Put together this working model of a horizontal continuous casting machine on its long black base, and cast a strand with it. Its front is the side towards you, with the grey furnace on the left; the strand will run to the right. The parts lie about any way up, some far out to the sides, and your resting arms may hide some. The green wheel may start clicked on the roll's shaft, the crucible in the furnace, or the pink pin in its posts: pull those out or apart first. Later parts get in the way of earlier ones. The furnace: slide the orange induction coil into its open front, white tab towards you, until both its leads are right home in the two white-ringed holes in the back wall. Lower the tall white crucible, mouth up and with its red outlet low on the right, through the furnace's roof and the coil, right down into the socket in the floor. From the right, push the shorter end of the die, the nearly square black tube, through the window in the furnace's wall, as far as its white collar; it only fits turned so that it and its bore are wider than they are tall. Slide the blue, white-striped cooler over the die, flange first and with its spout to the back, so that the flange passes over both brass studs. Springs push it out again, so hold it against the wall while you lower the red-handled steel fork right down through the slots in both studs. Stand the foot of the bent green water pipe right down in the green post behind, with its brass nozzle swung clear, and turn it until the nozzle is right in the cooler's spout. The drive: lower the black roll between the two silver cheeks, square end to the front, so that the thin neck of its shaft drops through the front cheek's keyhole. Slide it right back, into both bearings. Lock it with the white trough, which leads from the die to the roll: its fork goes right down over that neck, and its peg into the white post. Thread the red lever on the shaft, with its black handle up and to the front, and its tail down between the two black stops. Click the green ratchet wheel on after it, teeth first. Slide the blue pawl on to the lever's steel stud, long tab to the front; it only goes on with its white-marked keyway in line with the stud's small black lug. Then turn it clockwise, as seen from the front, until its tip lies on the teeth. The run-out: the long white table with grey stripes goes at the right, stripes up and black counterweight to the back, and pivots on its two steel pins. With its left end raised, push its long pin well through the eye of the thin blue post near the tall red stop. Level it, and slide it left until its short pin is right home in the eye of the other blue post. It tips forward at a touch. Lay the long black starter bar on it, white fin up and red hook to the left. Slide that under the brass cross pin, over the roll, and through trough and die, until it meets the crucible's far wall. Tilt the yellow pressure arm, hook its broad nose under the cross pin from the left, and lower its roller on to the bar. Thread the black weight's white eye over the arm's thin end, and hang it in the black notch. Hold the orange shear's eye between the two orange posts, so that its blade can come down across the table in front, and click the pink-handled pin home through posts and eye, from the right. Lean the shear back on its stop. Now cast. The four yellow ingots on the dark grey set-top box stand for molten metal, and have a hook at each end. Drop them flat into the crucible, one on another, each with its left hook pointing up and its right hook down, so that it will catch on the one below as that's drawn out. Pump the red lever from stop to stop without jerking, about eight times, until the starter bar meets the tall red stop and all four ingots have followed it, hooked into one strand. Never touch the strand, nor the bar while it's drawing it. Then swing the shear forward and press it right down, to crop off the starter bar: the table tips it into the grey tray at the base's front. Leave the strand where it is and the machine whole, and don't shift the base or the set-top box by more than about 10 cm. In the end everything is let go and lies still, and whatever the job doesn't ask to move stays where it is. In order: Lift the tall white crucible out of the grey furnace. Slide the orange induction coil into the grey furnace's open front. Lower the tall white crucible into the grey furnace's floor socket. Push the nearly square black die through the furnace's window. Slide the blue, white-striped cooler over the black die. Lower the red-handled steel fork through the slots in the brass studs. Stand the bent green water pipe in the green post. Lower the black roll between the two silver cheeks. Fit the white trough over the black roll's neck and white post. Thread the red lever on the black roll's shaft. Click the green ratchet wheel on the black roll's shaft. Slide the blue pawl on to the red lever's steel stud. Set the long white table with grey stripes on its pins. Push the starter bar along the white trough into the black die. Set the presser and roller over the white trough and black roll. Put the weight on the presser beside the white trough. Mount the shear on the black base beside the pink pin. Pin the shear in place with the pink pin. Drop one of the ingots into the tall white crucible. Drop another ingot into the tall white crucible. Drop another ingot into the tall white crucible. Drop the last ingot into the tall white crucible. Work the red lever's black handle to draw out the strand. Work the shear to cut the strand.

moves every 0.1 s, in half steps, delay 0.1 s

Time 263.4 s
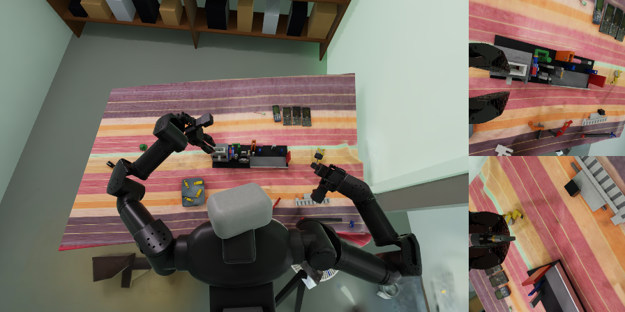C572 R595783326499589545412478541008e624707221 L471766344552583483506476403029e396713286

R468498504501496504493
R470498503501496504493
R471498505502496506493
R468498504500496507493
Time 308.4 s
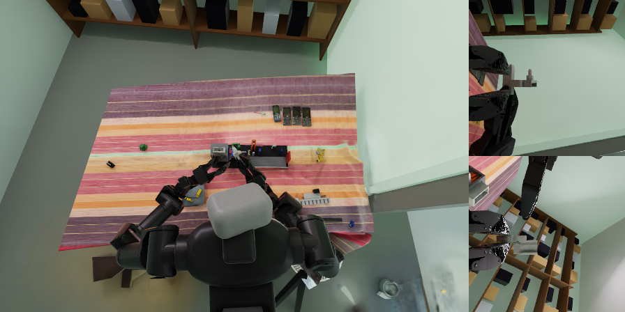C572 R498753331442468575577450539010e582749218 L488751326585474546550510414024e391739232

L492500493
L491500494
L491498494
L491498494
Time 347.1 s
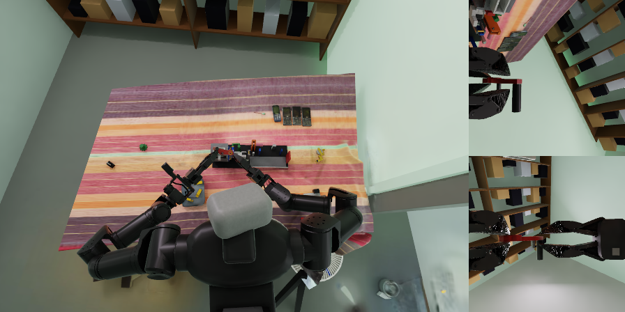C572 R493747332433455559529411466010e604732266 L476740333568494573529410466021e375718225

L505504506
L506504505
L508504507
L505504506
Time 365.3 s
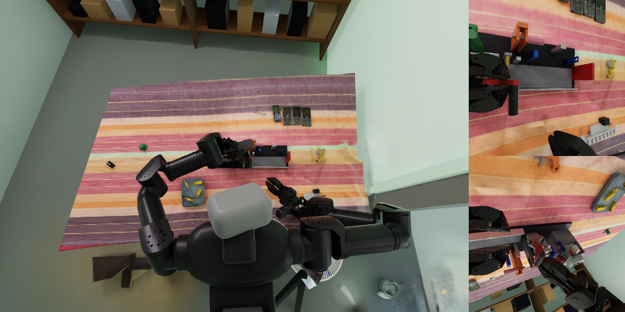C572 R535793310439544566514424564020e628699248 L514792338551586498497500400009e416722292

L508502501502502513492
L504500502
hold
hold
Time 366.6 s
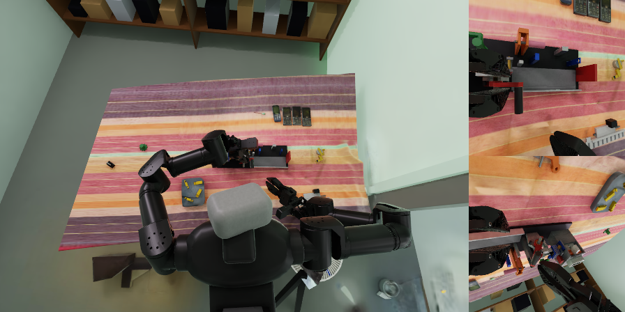C572 R535793310439544566514424564020e628699248 L513788339544590500497501400020e419718296

L479478496499496498516
L478478497499496498506
L478478497
L479478496500496500500
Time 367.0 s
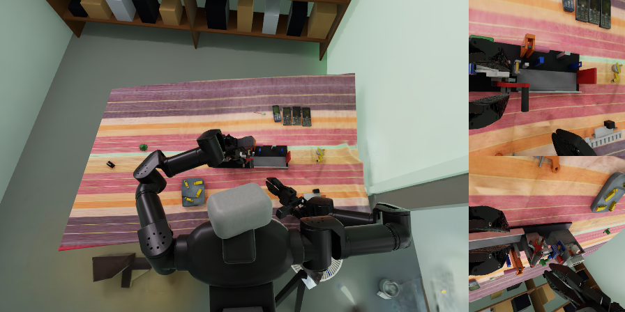C572 R535793310439544566514424564020e628699248 L509783339545589501499502400038e415717295

L481482495
L479486496500494497500
L472492496500490497500
L469494496500490497500
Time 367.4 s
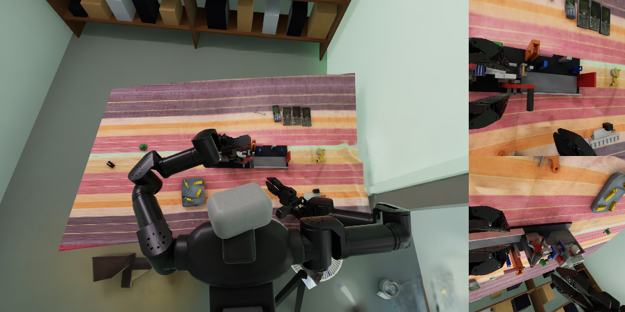C572 R535793310439544566514424564020e628699248 L505780340545589504503503400038e411716294

L472494493500490497500
L471494495500490497500
L472496493500490497500
L471496495500490497500
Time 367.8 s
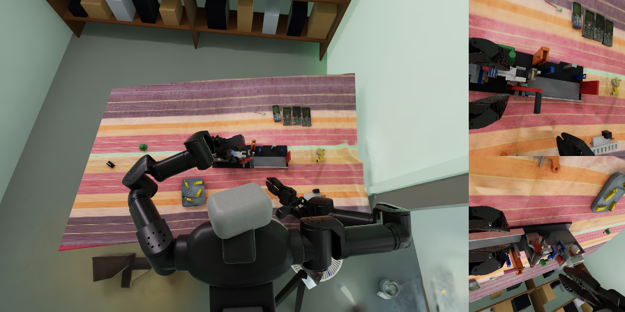C572 R535793310439544566514424564020e628699248 L499778340547588510511505401038e406718290

L483498491
L481498495500494497500
L477496493500492497500
L468496494502490499500
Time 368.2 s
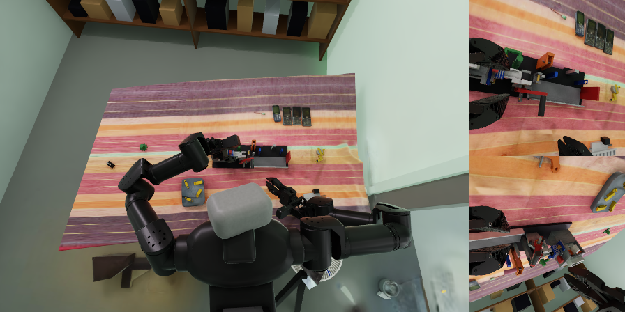C572 R535793310439544566514424564020e628699248 L495777340547587514516506402038e402719287

L471494495502490499500
L472496493500490497500
L472496493500490497500
L470496493500490497500
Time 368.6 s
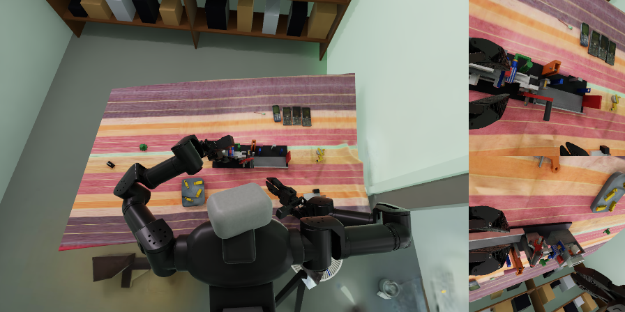C572 R535793310439544566514424564020e628699248 L489775341547586519524508403038e398720282

L482498493e480494487
L481500495500494497500e480492487
L473498498502492499500
L469498496500492497500
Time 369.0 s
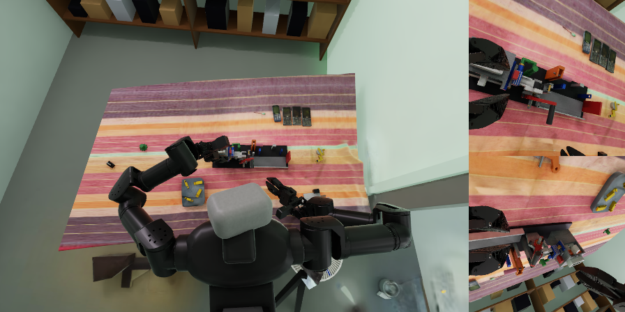C572 R535793310439544566514424564020e628699248 L484774341548585523529510405038e395720279

L472498493500492497500
L471498495500490497500
L471496495500490497500
L469498496502490499500
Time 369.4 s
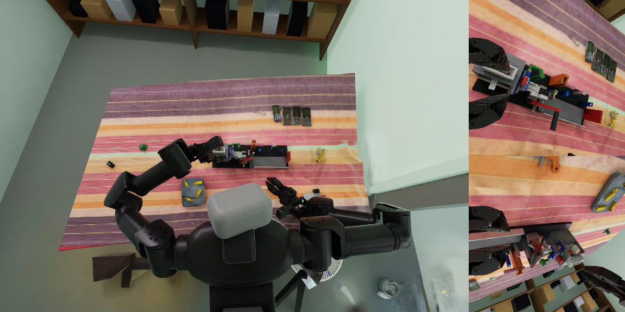C572 R535793310439544566514424564020e628699248 L479773342548583528536511407038e391721274

L482500493
L483502491499494498500e482488486
L477500493500492497500e477486480
L466498501502490499500
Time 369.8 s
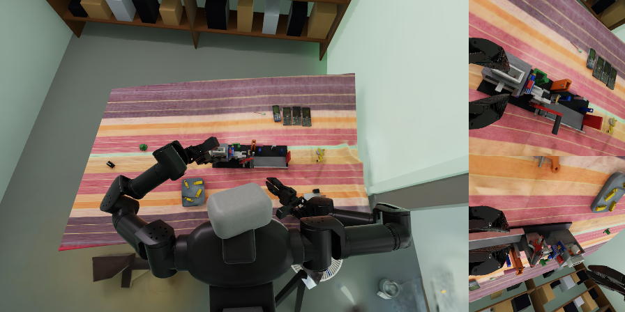C572 R535793310439544566514424564020e628699248 L474772342547582532541512410038e388721271

L469500496500492497500
L471500495500492497500
L471500495500490497500
L474500495502490496500
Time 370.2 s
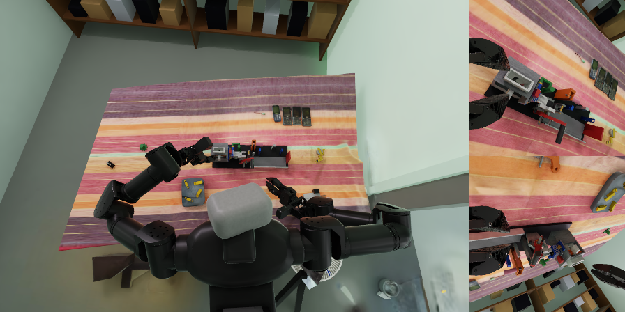C572 R535793310439544566514424564020e628699248 L468772343546581537548513413038e384719266

L471500495503490498500
L470502493502490499500e477486473
L472502493500490497500e478482474
L469504496500490497500
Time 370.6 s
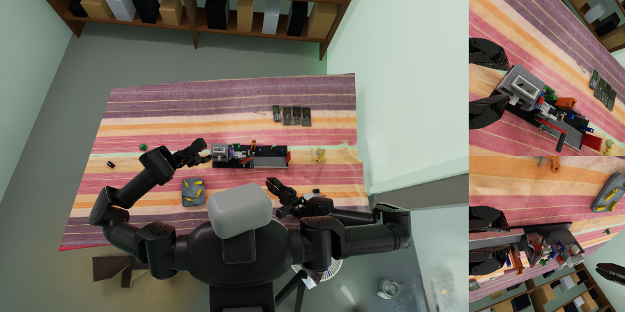C572 R535793310439544566514424564020e628699248 L462771343544579542554514417038e380718260

L468504494500492497500
L468504494502492499500
L469502496502490499500
L484504492499494498500
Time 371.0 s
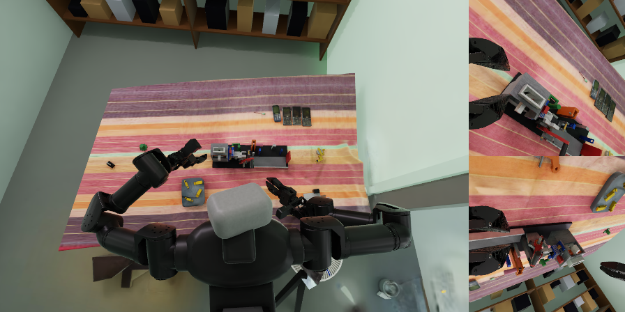C572 R535793310439544566514424564020e628699248 L456771344542577547560515422038e377716255

L482504493499494498500
L478502494500492497500
L471502495500492497500
L471504495500492497500
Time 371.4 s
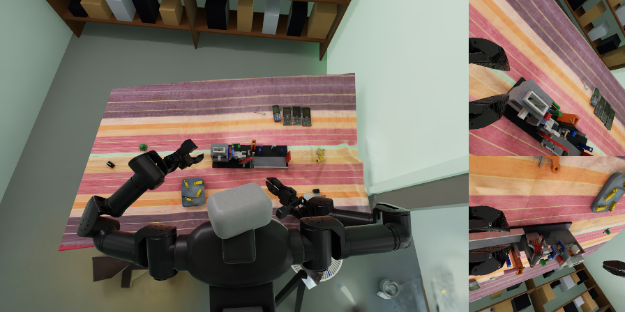C572 R535793310439544566514424564020e628699248 L451771344541576550565515425038e375714251

L471506495502490499500
L471506495502490499500
L472506493500492497500
L480504493e495496481
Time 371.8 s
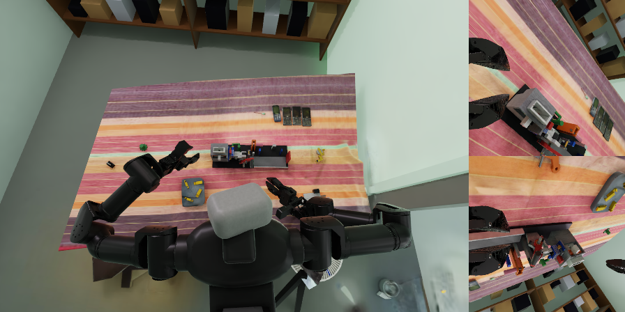C572 R535793310439544566514424564020e628699248 L445771344539574555570515430038e372711246

L478506494499494498500e495496481
L475504497500490497500
L471506495500490497500
L468506494500490500500
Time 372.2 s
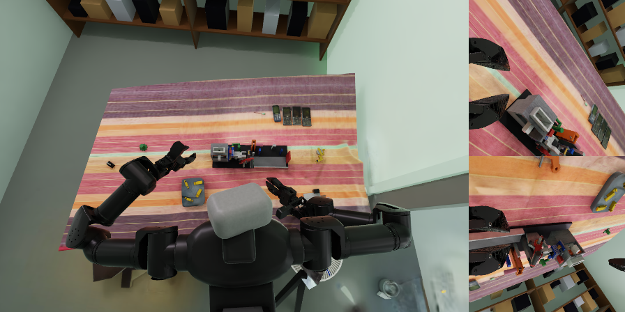C572 R535793310439544566514424564020e628699248 L441770345537573558574515434038e371708242

L468506494500492500500
L471504495500492497500
L468508494500490497500
L474508495499492498500
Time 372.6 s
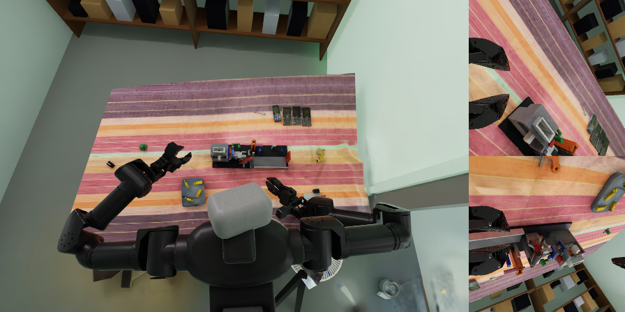C572 R535793310439544566514424564020e628699248 L435770345534571562578515440038e368702239

L475508494499494498500
L472504496500492497500
L468508494500490500500e497490482
L468508494500492500500e503516475
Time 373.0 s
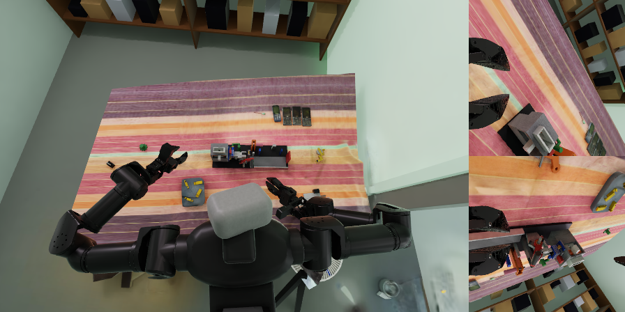C572 R535793310439544566514424564020e628699248 L429770345531569565582515445038e367697236

L472504496500492497500
L472504496500490497500
L472506496500490497500
L478504497500492497500
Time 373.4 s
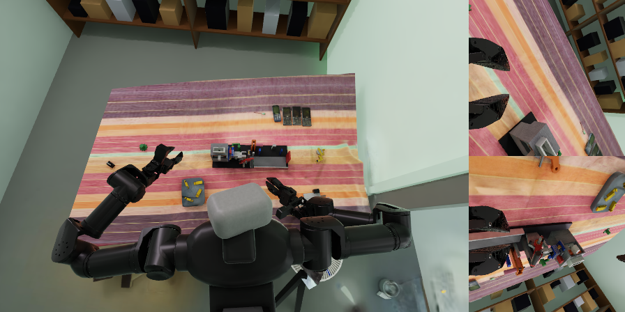C572 R535793310439544566514424564020e628699248 L423771345528568568585515450038e368701231

L478504497500494497500
L473506498500492497500
L469508496500490497500
L470508497500490497500
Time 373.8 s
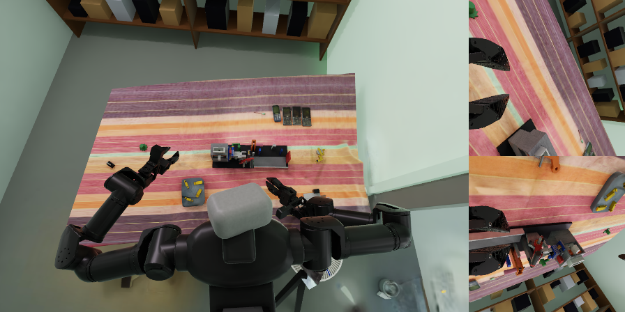C572 R535793310439544566514424564020e628699248 L417771346525566571588514455038e369704227

L472508496500492497500
L470506497500492497500
L470506497500490497500
L478506497502492499500
